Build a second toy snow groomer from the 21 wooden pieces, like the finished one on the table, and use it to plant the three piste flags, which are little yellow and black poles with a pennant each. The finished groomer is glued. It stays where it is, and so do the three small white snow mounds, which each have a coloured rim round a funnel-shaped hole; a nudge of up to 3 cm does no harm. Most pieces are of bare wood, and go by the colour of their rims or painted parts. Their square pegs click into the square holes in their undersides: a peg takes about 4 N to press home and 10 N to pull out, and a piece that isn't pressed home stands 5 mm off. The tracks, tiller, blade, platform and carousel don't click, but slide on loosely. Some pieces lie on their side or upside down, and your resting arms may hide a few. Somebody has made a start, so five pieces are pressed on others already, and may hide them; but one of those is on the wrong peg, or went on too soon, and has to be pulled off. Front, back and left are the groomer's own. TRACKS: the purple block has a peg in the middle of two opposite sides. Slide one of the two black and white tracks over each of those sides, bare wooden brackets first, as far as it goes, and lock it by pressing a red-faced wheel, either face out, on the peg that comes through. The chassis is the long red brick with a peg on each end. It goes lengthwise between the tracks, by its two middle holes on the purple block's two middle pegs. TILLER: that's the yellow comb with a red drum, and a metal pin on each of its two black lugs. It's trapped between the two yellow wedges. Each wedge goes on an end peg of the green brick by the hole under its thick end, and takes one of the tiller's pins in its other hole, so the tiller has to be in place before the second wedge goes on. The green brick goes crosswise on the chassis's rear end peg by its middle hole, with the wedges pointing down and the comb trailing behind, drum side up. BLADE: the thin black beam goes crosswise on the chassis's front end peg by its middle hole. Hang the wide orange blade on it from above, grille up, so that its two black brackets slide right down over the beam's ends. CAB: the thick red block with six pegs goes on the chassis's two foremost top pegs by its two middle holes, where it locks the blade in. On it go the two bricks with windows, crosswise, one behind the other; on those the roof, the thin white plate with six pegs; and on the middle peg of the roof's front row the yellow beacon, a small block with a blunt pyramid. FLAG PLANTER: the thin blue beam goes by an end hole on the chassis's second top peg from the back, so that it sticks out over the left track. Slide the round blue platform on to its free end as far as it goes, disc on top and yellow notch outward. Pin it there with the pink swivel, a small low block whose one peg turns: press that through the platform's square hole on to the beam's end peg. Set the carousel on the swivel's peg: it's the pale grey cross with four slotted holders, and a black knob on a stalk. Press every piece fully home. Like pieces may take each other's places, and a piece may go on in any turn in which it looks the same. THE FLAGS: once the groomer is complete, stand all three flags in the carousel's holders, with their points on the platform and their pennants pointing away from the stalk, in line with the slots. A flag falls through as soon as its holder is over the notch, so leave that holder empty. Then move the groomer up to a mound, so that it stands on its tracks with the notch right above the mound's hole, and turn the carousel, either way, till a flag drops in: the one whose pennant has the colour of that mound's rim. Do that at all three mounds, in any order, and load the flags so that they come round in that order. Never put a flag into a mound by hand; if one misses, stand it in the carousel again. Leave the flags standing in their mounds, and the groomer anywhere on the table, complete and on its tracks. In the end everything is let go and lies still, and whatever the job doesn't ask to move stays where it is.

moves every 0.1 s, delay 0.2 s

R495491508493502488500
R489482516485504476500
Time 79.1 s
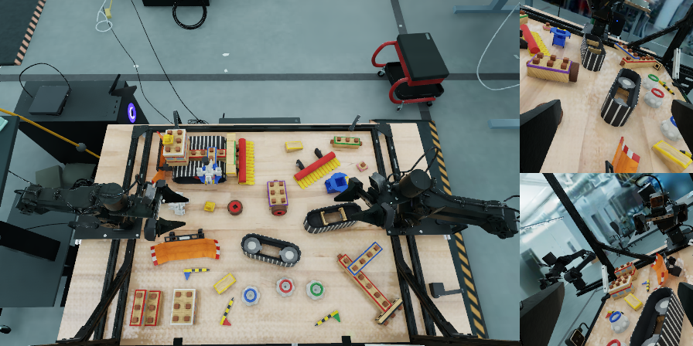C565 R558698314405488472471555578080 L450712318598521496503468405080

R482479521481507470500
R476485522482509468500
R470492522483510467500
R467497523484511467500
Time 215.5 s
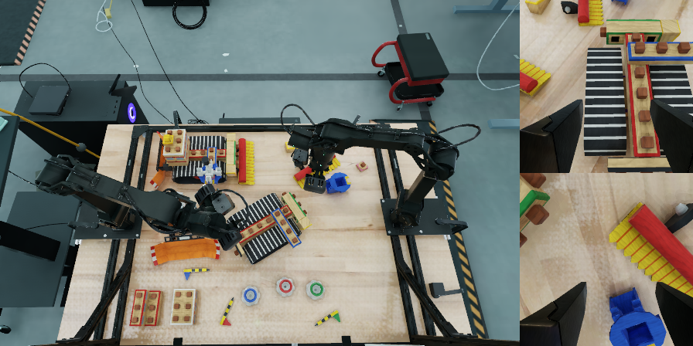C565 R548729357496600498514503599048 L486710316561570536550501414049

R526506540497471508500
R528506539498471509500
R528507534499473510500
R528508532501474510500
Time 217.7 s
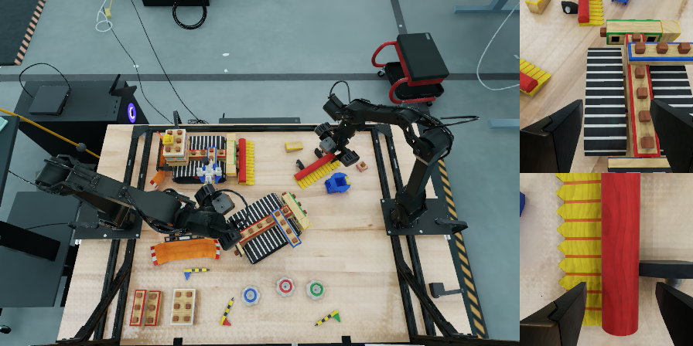C565 R566751381478597486446500584048 L486710316561570536550500414049

R501501500501500500460
R500500500501500500460
R500500500500500500463
R500500500500500500474
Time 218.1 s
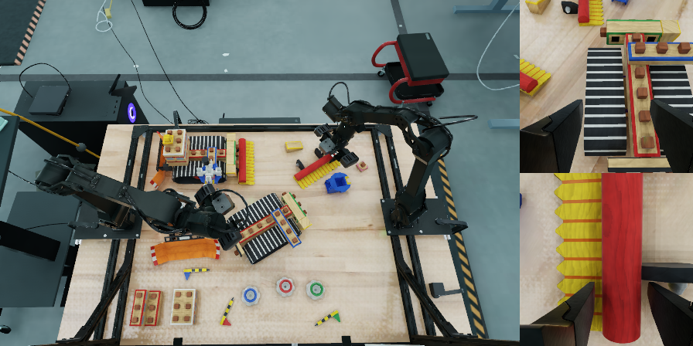C565 R566752381479597486446500584032 L486710316561570536550500414049

R500500500500500500474
R500501499500500500474
hold
hold
hold
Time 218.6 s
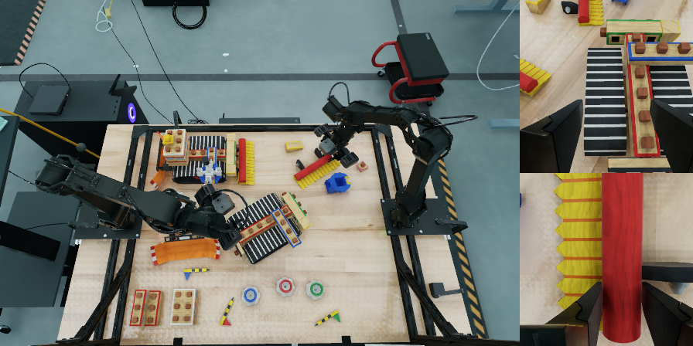C565 R566752381479597487446500584027 L486710316561570536550500414049

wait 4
R500492500
R500484501
R498473501501498500490
R497467499501496500490
R491455495503487501490
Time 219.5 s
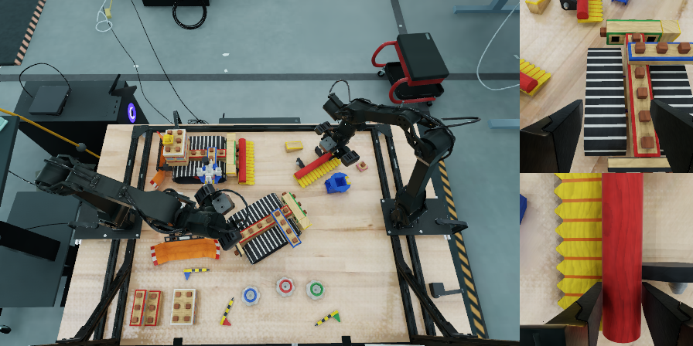C565 R565746381479597487446500584027 L486710316561570536550500414049

R487447491504479502490
R483446486506469502490
R483450483506463502490
R482467481506461502490
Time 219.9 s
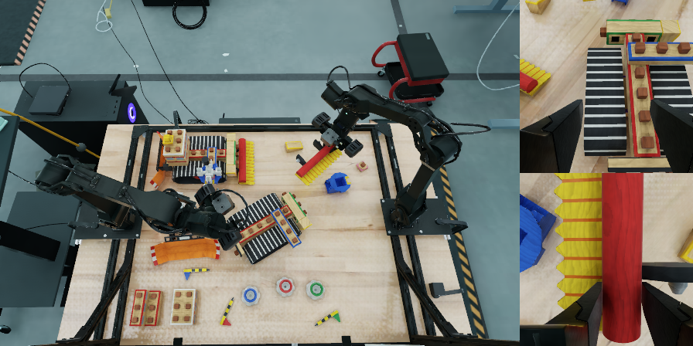C565 R561730379480597486429495571027 L486710316561570536550500414049

R482480482505461501490
R480500484503460500490
R478511485502460500490
R477531482499461499490
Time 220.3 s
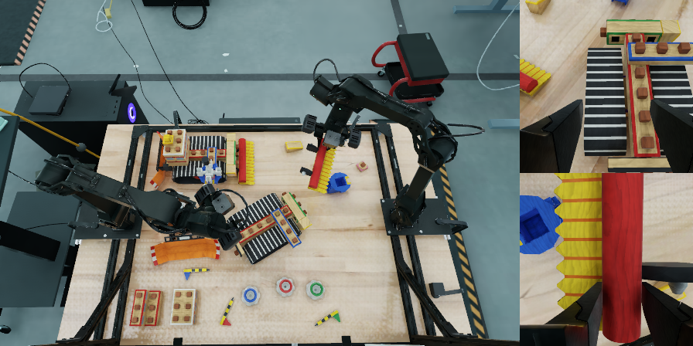C565 R553718371487598483402489517027 L486710316561570536550500414049

R474543481499462498490
R478545482498470498490
R482540483498478498490
R488529487498487498490
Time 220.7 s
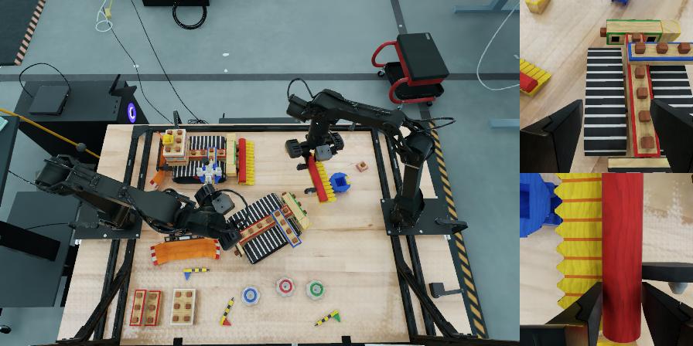C565 R544731365497597478405490471027 L486710316561570536550500414049

R491522489499492499490
R493515492499495500490
R495513492499496499490
R496510493499497499490
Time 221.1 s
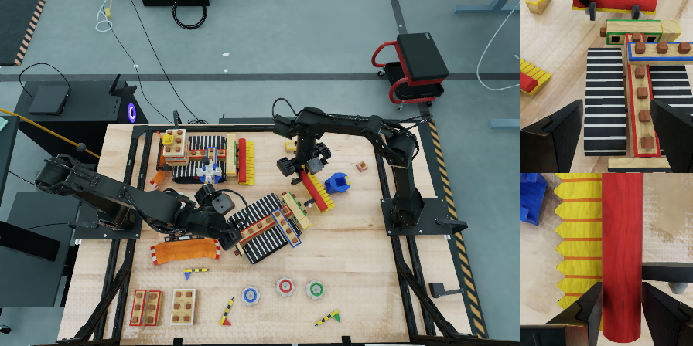C565 R540742360503597476411491455027 L486710316561570536550500414049

R495508493499497499490
R495508494
R495507495
R495505494
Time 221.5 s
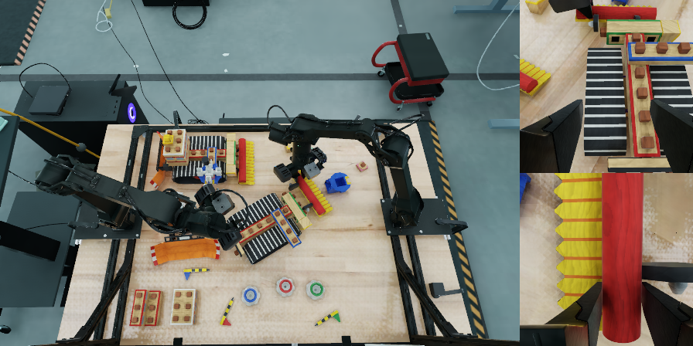C565 R538746357505597475413492452027 L486710316561570536550500414049

R495505493500499500490
R496503496
hold
hold
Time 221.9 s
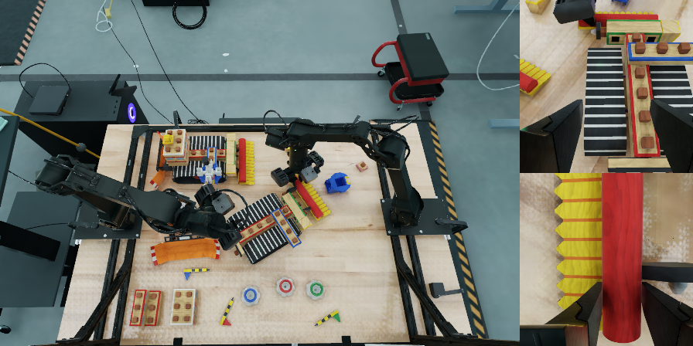C565 R535749355505597475414492450027 L486710316561570536550500414049

hold
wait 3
R496500497
R491500494
R488500492
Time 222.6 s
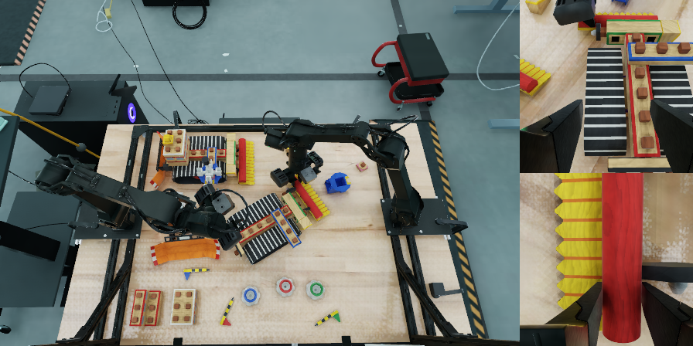C565 R535748355505597475414492450027 L486710316561570536550500414049

R488500493499501500490
R490499493
R491500492
R496500496
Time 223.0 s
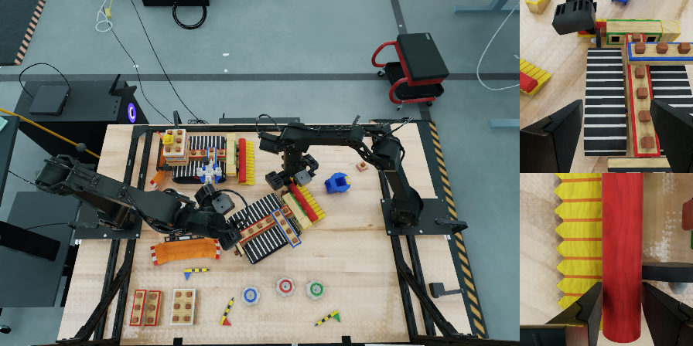C565 R531748352505597475414491450027 L486710316561570536550500414049

R499500499
hold
hold
hold
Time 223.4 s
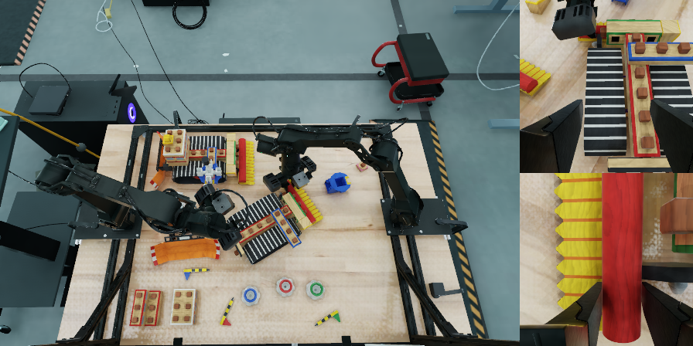C565 R529749351505596474413491451027 L486710316561570536550500414049

hold
R501499499
R502498497500500501490
R501498497
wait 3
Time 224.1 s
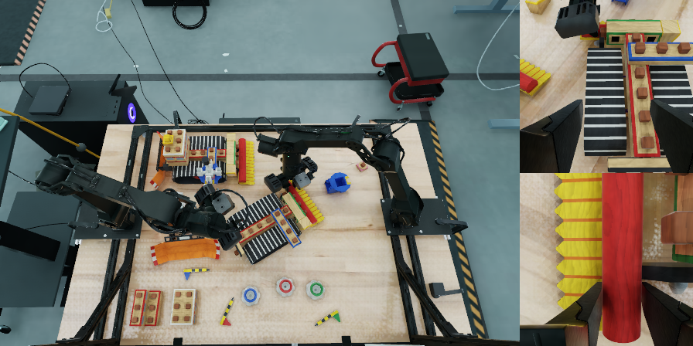C565 R530748350505596474413491451027 L486710316561570536550500414049

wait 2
R501500498
R502500497
R503500496
R503500496
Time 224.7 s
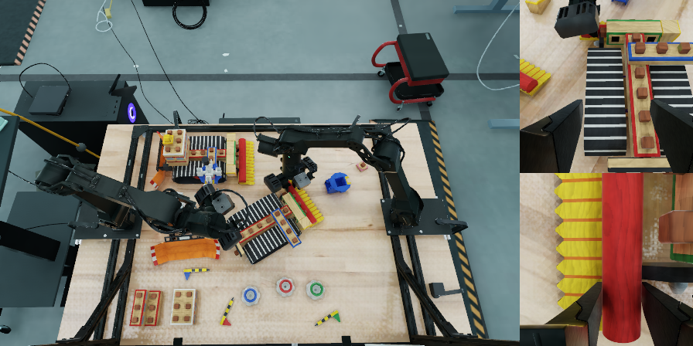C565 R530748349504597474413491451027 L486710316561570536550500414049

R504500493
R505501491
R504500495
R502500499
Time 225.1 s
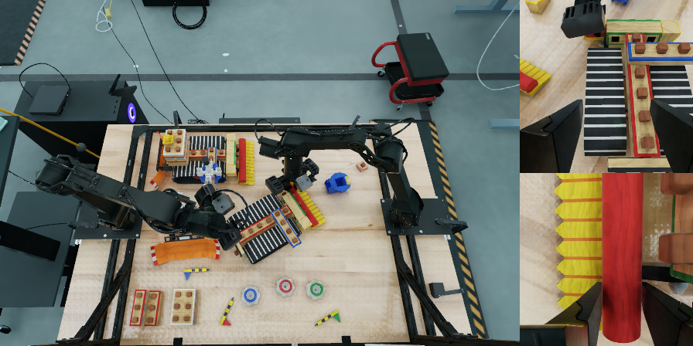C565 R531748347504597474413491451027 L486710316561570536550500414049

hold
hold
hold
hold
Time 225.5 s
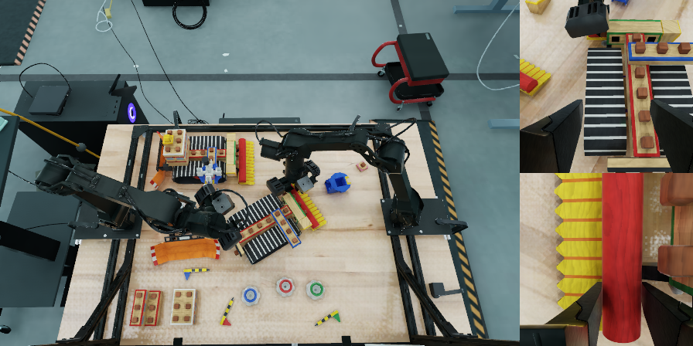C565 R532748347504597474413491451027 L486710316561570536550500414049

R500500499500501500514
R500500500500501500508
R500500500500500500506
hold
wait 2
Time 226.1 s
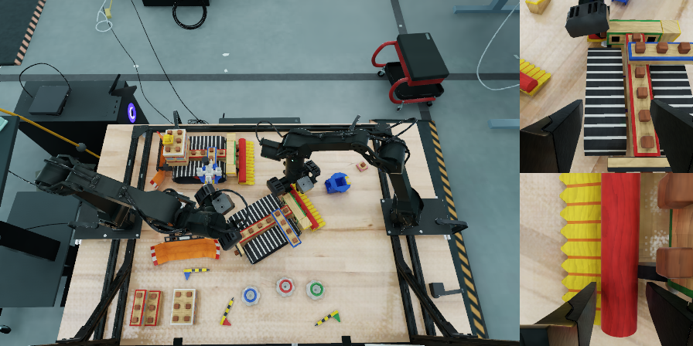C565 R532748346504597474413490452034 L486710316561570536550500414049

R499492502
R499485504
R498474507
R499467509
R499478506
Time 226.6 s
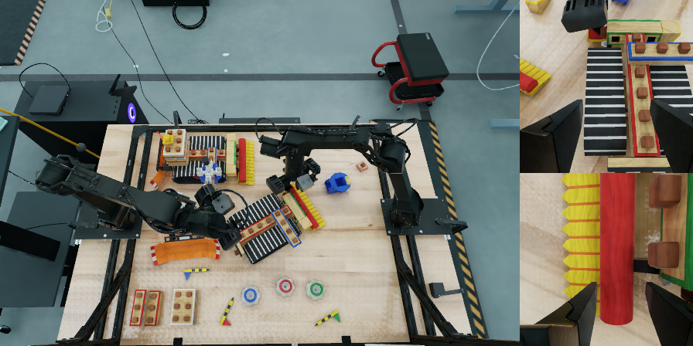C565 R531743348504596474413491452034 L486710316561570536550500414049

R500493502
hold
hold
hold
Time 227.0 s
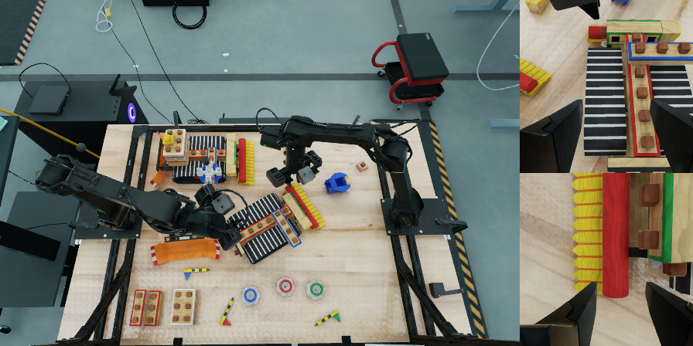C565 R531737349504596474413491452034 L486710316561570536550500414049

hold
R500496511498512502518
R500492522496524503518
R501495530494533503511
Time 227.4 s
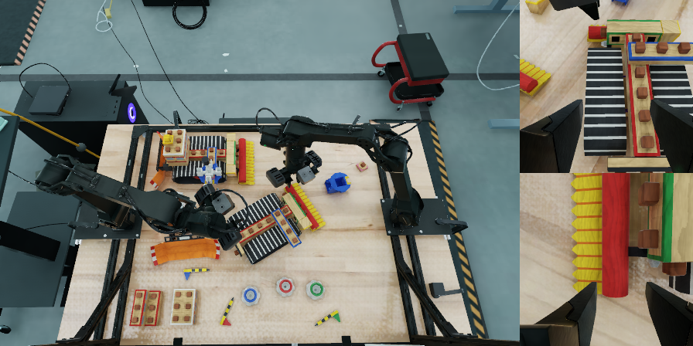C565 R532737350503596474412490453037 L486710316561570536550500414049

R502501532493535503500
R505505533491535503500
R506505533491535504500
R508504533490535504500
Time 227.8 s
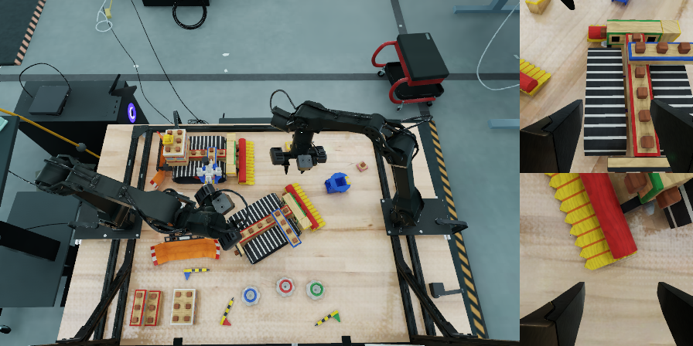C565 R532736361487594468401485496051 L486710316561570536550500414049

R509504534489535504500
R512504534488534504500
R515503534488534504500
R517502534488534505500
